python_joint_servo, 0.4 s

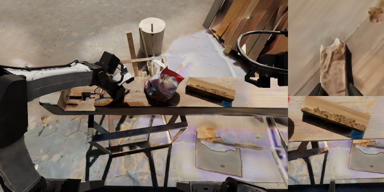R joints -13 77 98 -84 -6 -11, 272 -346 309, 46 0 -89, -2 -100 -1, 98. L joints -26 119 79 -30 8 20, 402 83 16, 25 -27 -93, -74 -68 0, 21. Camera 53 -39 585, 50 2 -86, 2 -100 -1
right.servo_j([-0.233, 1.336, 1.702, -1.466, -0.107, -0.184])
right.gripper.move(0.098)
left.servo_j([-0.447, 2.078, 1.378, -0.525, 0.134, 0.357])
left.gripper.move(0.021)

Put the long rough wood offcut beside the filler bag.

right.servo_j([-0.331, 1.339, 1.585, -1.362, -0.204, -0.342])
left.servo_j([-0.453, 2.028, 1.449, -0.646, 0.121, 0.323])
left.gripper.move(0.000)
